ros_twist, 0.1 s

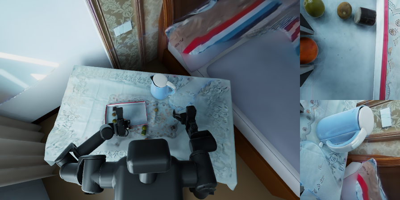R 365 -222 220, 82 13 -55, 15 -99 -1, 107. L 325 191 23, 39 5 -92, 13 -99 0, 52. Camera 64 -15 1219, 34 0 -94, -2 -100 -1

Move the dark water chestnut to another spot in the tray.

right_twist: {linear: {x: 0.000, y: 0.000, z: 0.000}, angular: {x: 0.00, y: 0.00, z: 0.00}}
right_gripper: {position: 0.107}
left_twist: {linear: {x: -0.124, y: -0.039, z: 0.221}, angular: {x: 0.00, y: 0.00, z: 0.00}}
left_gripper: {position: 0.053}
